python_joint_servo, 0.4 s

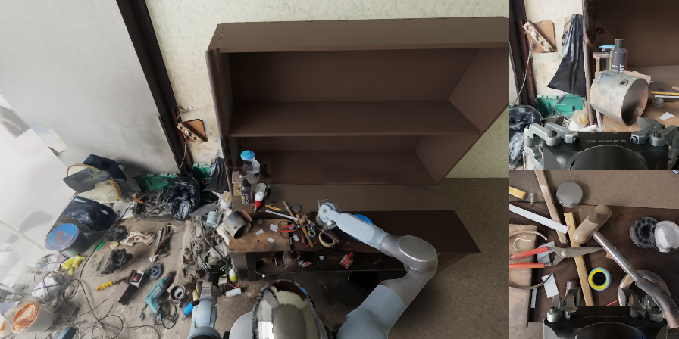R joints 44 37 -93 92 145 -41 45, 540 -297 88, 21 0 -98, 1 -100 0, 56. L joints 96 -78 -35 -127 -11 13 4, 426 220 118, 96 -14 -25, -14 -99 -1, 103. Camera -43 63 1283, 66 -3 -75, -5 -100 0
right.servo_j([0.769, 0.645, -1.616, 1.604, 2.536, -0.722, 0.783])
right.gripper.move(0.056)
left.servo_j([1.684, -1.357, -0.603, -2.222, -0.198, 0.233, 0.070])
left.gripper.move(0.103)

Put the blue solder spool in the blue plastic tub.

right.servo_j([0.748, 0.656, -1.622, 1.583, 2.513, -0.711, 0.757])
right.gripper.move(0.055)
